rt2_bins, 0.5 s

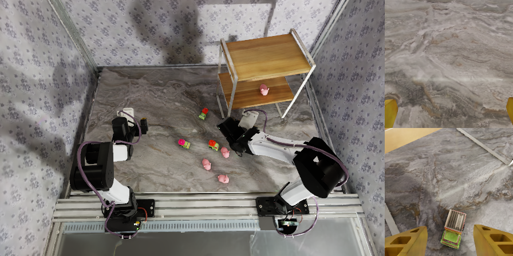R 323 -185 97, 74 -37 -57, -45 -89 -2, 41. L 381 325 61, 87 4 -49, 4 -100 -2, 93. Camera -149 33 951, 48 1 -88, -1 -100 -2

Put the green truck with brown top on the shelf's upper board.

0 128 141 114 132 131 104 139 128 128 128 128 128 128 0
